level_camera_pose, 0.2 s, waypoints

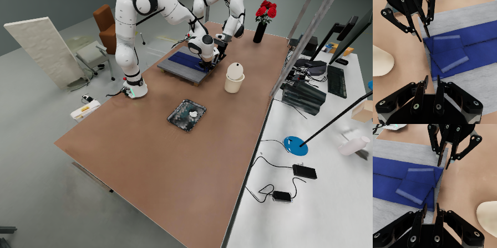R 164 756 1131, 12 90 42, 94 3 -34, 31. L 256 755 1257, -32 91 -28, -66 0 75, 30. Camera 862, -1 81 59, 100 2 0
R541689533512590542594503466031 L564689564468591472434500575030

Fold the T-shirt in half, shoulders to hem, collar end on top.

R542691533514589543594501467032 L563692563467589470432500574031
